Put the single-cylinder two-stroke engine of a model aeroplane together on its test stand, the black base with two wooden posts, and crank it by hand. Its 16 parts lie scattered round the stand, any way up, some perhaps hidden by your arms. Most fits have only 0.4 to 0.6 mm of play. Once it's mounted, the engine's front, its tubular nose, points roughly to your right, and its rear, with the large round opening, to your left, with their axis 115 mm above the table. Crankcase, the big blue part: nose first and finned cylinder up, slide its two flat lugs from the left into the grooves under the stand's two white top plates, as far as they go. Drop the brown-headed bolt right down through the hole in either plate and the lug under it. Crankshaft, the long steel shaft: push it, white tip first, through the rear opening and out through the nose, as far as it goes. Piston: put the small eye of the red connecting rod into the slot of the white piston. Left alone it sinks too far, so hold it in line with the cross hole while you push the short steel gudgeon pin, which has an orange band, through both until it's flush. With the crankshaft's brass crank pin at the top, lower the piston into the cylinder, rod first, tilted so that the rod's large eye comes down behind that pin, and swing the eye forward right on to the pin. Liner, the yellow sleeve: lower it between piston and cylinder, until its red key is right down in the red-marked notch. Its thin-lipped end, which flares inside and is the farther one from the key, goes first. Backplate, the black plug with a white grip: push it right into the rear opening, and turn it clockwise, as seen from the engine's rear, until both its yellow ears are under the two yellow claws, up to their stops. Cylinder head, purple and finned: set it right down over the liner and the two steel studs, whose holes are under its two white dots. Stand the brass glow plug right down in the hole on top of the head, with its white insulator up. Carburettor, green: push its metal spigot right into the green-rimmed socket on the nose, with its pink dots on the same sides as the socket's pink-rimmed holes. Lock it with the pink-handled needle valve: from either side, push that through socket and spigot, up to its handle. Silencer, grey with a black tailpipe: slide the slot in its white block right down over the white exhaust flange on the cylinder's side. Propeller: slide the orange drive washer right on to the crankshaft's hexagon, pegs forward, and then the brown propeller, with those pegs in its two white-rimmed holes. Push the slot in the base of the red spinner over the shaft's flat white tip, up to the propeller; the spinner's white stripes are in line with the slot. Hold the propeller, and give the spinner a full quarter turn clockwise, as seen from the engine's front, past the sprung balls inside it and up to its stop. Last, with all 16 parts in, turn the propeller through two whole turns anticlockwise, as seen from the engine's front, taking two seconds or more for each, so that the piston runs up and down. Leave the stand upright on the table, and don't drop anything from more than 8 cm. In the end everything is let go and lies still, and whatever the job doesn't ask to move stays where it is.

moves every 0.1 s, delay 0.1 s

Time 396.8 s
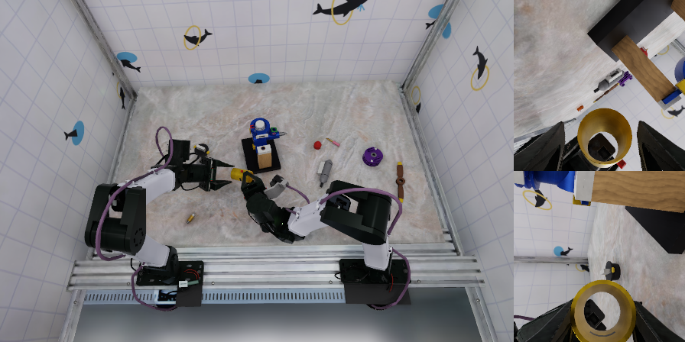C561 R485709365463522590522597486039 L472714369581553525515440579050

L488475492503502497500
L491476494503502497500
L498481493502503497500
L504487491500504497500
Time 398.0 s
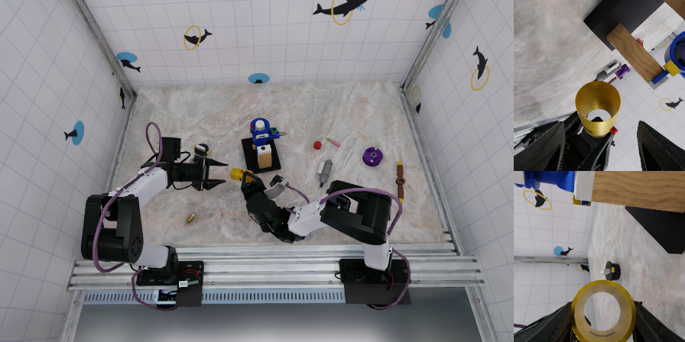C561 R485709365463522590522597486039 L468708367583551525515438577050

hold
hold
R511501497499499488490 L498495501512505500500
R522502494498497477490 L496490502525511501500
R535497491497495468490 L493486500537515502500
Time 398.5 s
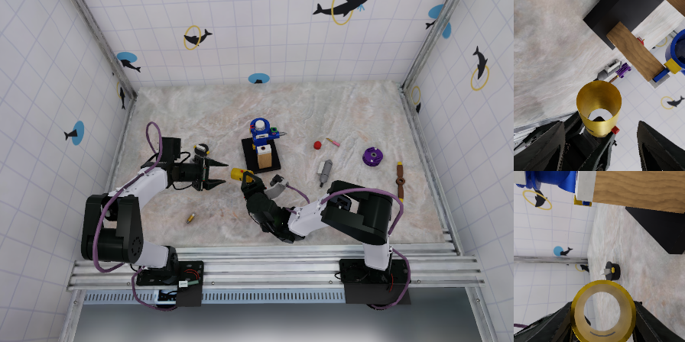C561 R485708365463522590523596486039 L469707367583550524517435574050

R546499489497494462490 L490485499545516503500
R541509496495492455490 L488486496549517504500
R531517503493491450490 L488489494551517505500
R509516518491489446490 L489489496553516507500
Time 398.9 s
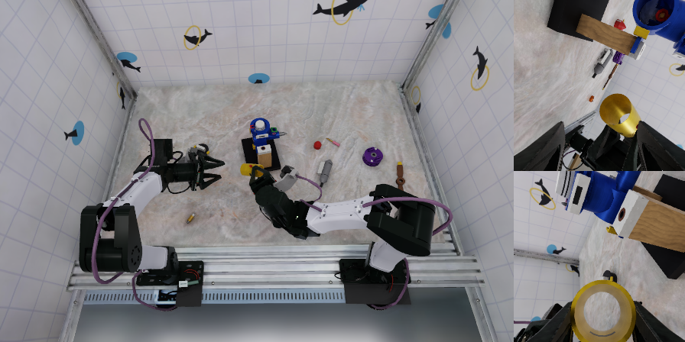C561 R494697364466529590545589489039 L466701367586541530528413540050

R491504530490487446490 L490489497555515508500
R485493540488484445490 L492487503556514509500
R489500543485481440490 L494486509557513510500
R503504543481478437490 L497485518557513511500
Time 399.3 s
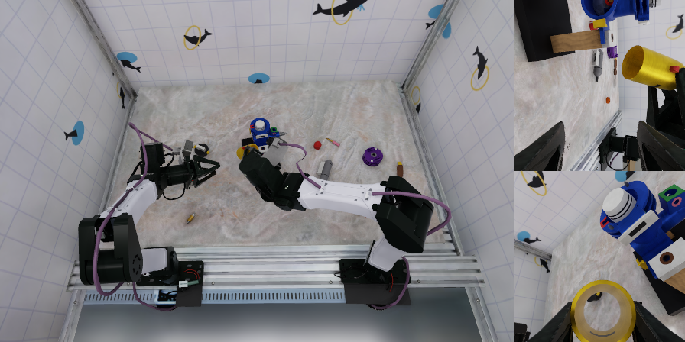C561 R488684376472541587575566492039 L463696367588531535536407490050

R513501542478477437490 L499485523557512512500
R523492538480477445490 L501486530556511512500
R528487533482478452490 L503485537556510512500
R528495522486481463490 L506482541557509512500
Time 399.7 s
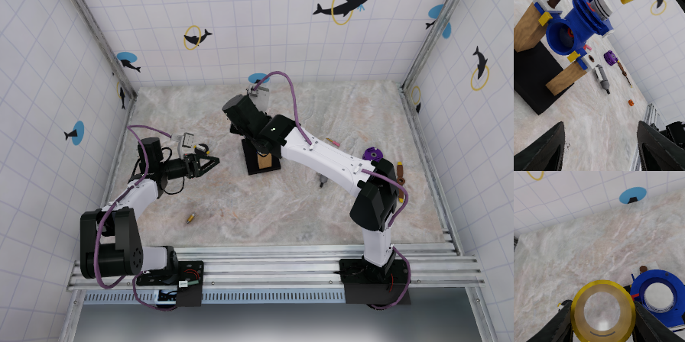C561 R487666396481556580595530502039 L463691372590521538541429443050

R522502517489484472490 L509478542558509512500
R516529506489488477490 L512481537554508511500
R508545502489491482490 L513486533550508509500
R506560498487493483490 L511493526539506507500
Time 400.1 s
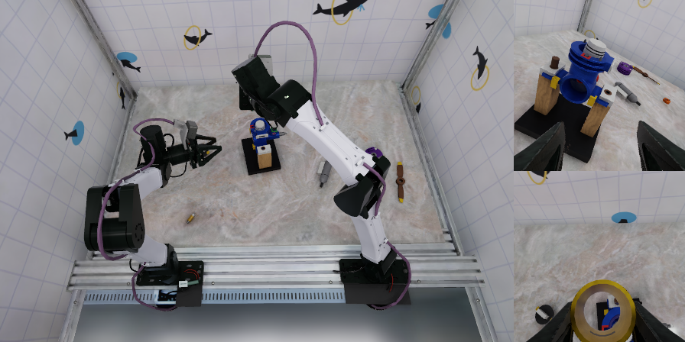C561 R493655403483560578598512512039 L465687383592512538540469414050

R506558495487495486490 L509497521530504505500
R506537497492497491490 L506498513520502503500
R505520499495498495490 L504499508513501502500
R505510501498499498490 L502501505508500501500
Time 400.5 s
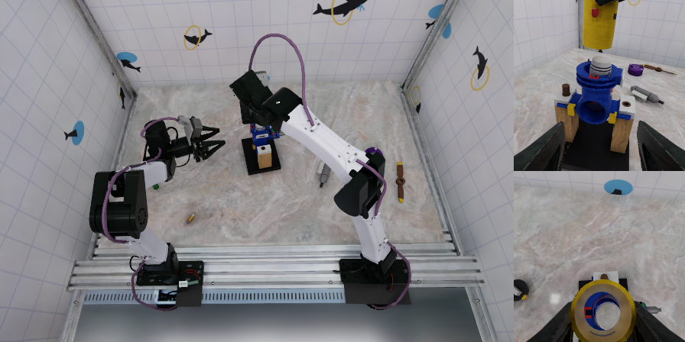C561 R494669401488570571599501516039 L468685388593507536536494407050

R504507501 L502503505505500501500
R504507501 L502504505503499501500
R504505501 L502504505
R504504501 L501504504
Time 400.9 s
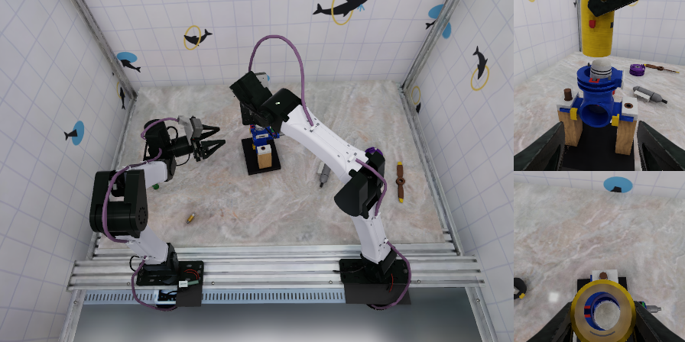C561 R494670401488570570599500516039 L468685388593506535535498406050

R503502500 L500504504
L499502504
L499501503
L499501503
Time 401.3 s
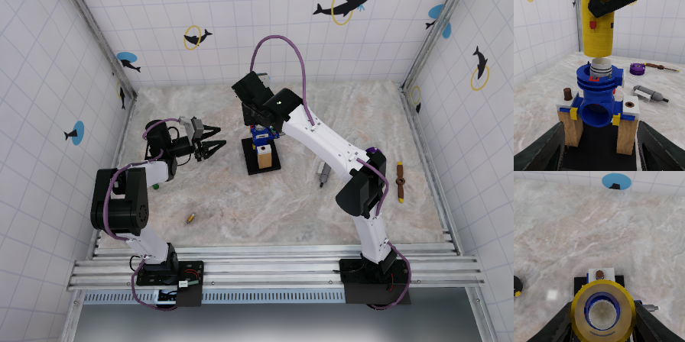C561 R495671401489571570599500516039 L468685388594506535535499406050

L500501502
hold
hold
hold
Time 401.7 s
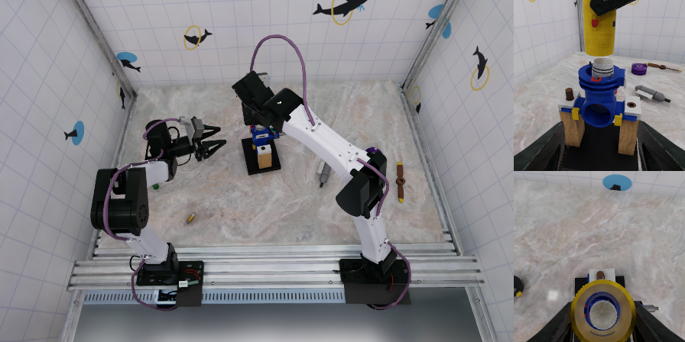C561 R495671401488571570599500516039 L468686389593506536536500407050

hold
hold
R499503500500499500490
R499505499
R500507499499498500490
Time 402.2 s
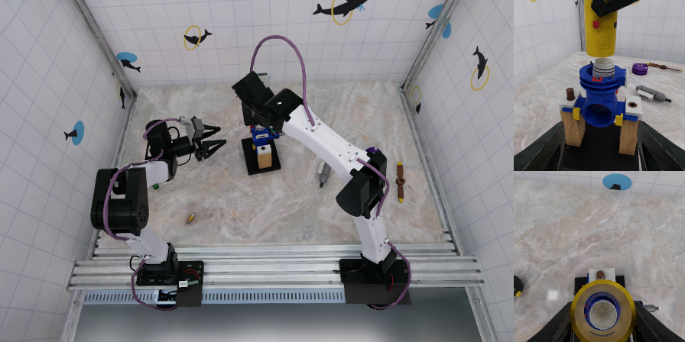C561 R495672401488571569599500517039 L468686389593506536536500407050

R500506499
R500503500
R500502501
R500501502
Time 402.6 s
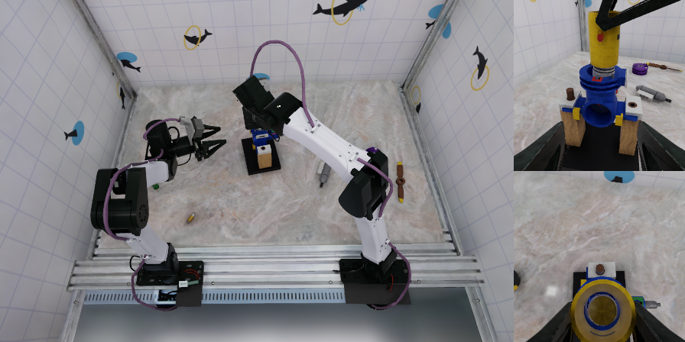C561 R495675400488572568598499518039 L468686389593506536536500407050

R500502502
R500503502
R500502503
R500502504
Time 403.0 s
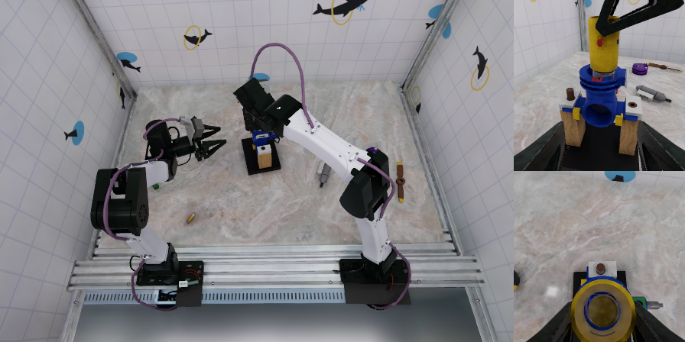C561 R495676400488572568598500518039 L468686389593506536536500407050

R500501504
R501503503
R501504502
R501503502
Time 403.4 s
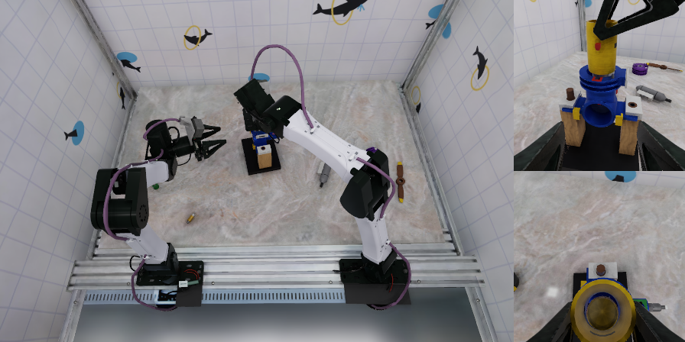C561 R495678401487572568598500518039 L468686389593506536536500407050

R501499502
R501499502
hold
hold
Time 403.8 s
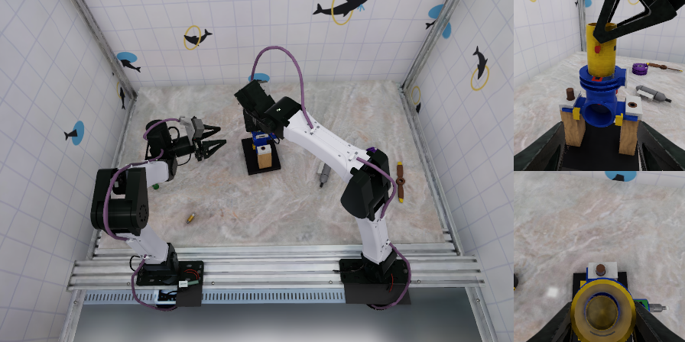C561 R495678401487572569598500518039 L468686389593506536536500407050

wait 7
R499501500
R500502501
R499503500
R499504501
R499504501
R499505501
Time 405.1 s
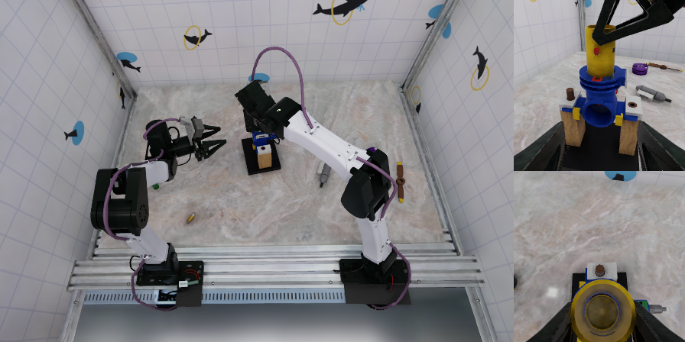C561 R495679402487572569598500518039 L468686389593506536536500407050

R499507500
R499507500
R499506501
R499505501
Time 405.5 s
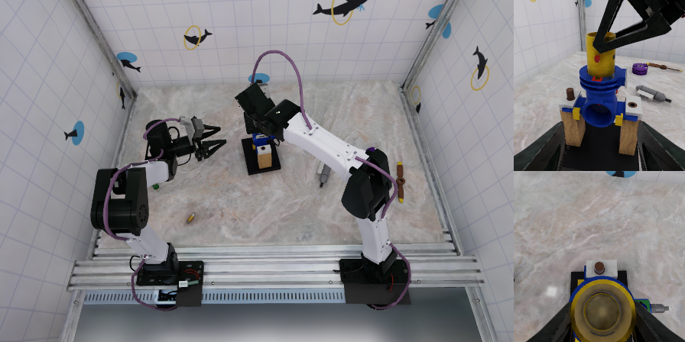C561 R496681401488572568598500518039 L468686389593506536536500407050

R499505501
R499506501
R499506501
R499507501
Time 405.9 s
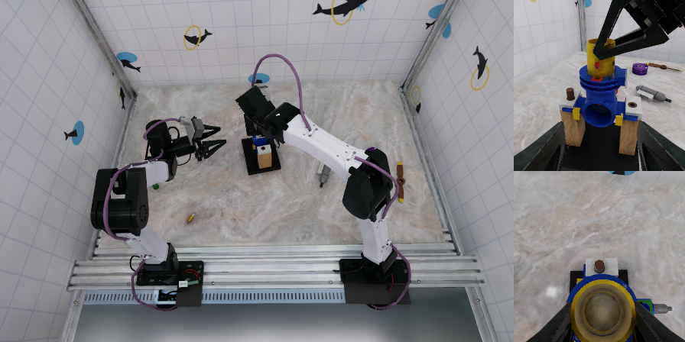C561 R496684401487572568598500518039 L468686389593506536536500407050

R499506501
R499506501
R499506500
R499505500
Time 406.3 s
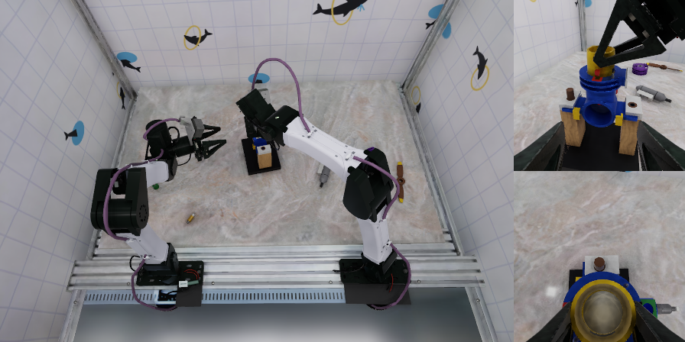C561 R496686401487572568598500518039 L468686389593506536536500407050

R499504500
R499503500
R499504501
R499504500
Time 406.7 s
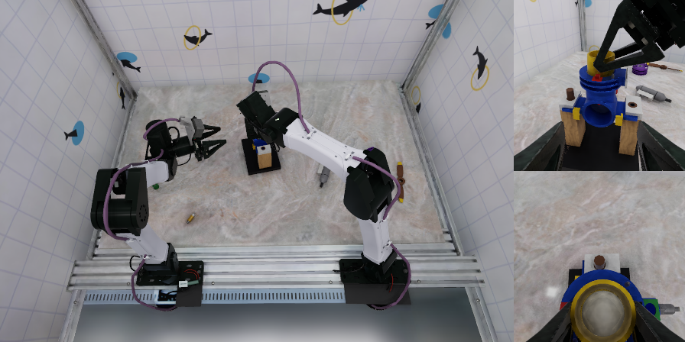C561 R496688401487572569598500518039 L468686389593506536536500407050

R499504500
R499504500
R499503500
R499505500
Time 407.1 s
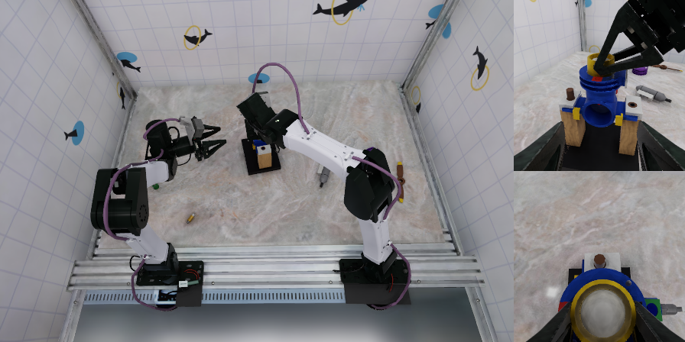C561 R495689401487571569598500518039 L468686389593506536536500407050

R500507500
R500506500
R499506500
R499506500
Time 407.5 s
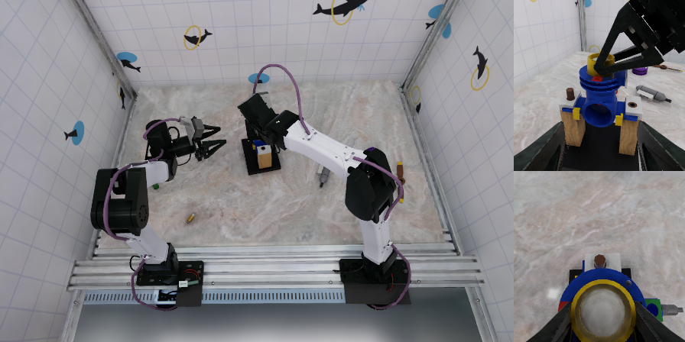C561 R496689401486571569598501518039 L468686389593506536536500407050

R499506500
R500506500
R499506500
R499506500
R499506500
R500506500
R500506500
R500506500
R500506500
R500505500
R500505500
R500505500
R500505500
R500505500
R500505500
R500505500
R500500500500500500490
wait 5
R500500500500500500514
R500500500500500500510
R500500500500500500507
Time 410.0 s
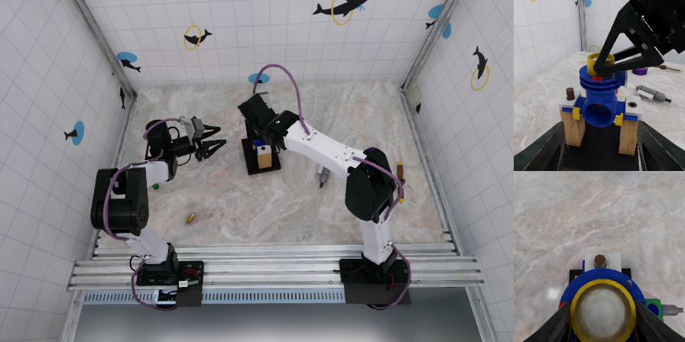C561 R496689401486571569598501518045 L468686389593506536536500407050

hold
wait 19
R504494489498501498500 L496510504486495499500
R509490479497501497500 L492520507471490498500
R511477468498501498500 L488524509460484497500
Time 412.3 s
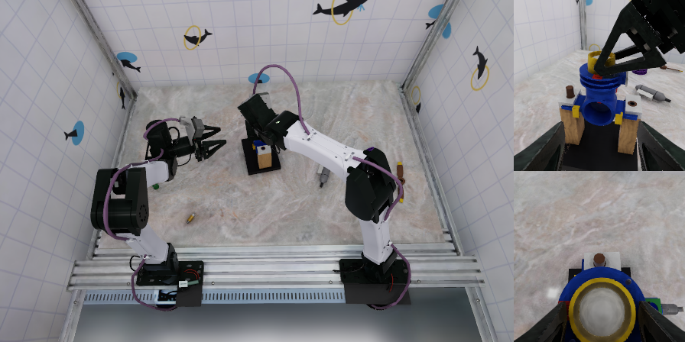C561 R496689401487571569598501518049 L468687389592508537538494408050

R512463459 L485523510455480497500
R511456459501500501500 L483518515454476498500
R511452467503501503500 L482511519455475499500
R511463480503502503500 L482507527457473500500
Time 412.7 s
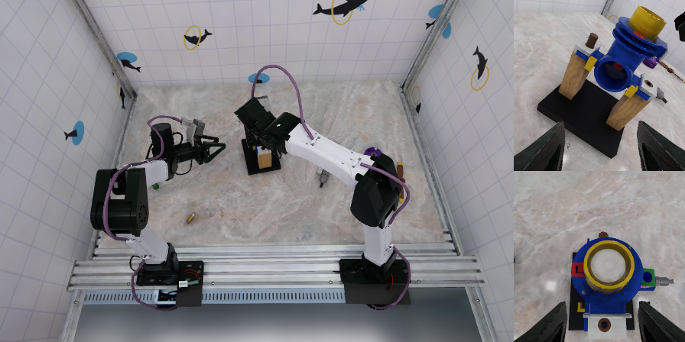C561 R496684392487573567598499520049 L465699392585527546553454429050

R511476488502503502500 L483509530457473500500
R510484492 L484515530456472501493
R508485492 L484525528454471502493
R507484493 L483531521453469505493
